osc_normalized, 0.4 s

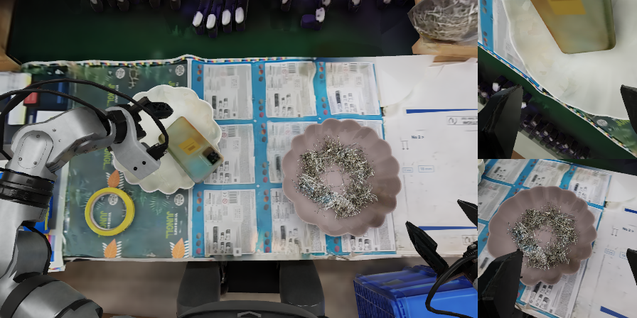R 169 -276 204, 74 33 -58, 38 -92 -5, 80. L 341 178 118, 36 -31 -88, -39 81 -44, 79. Camera 152 0 697, 20 3 -98, 1 -100 -3

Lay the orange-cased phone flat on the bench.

[0.000, 0.000, 0.000, 0.000, 0.000, 0.000, -1.00, -0.109, -0.149, -0.091, 0.078, 0.178, 0.271, -1.00]
